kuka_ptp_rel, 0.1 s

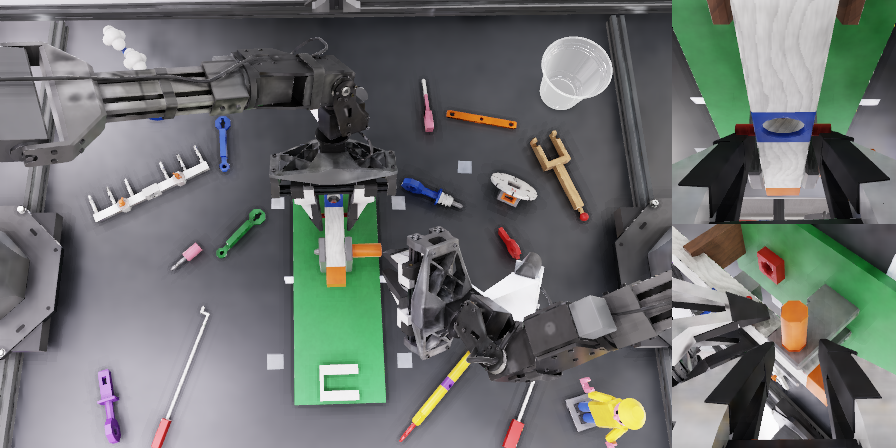R joints 22 12 36 108 -53 62, 2 -64 87, 62 48 -62, -70 -1 -71, 24. L joints 20 35 -10 -29 78 -61, 64 2 68, -51 0 -86, 2 -100 -1, 32. Camera -156 -7 800, 29 1 -96, -1 -100 -1

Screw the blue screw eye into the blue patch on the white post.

R: GRIP(24.8)
L: PTP_REL {A1 0.38, A2 -0.27, A3 -0.81, A4 0.20, A5 1.18, A6 -0.21}
L: GRIP(33.5)
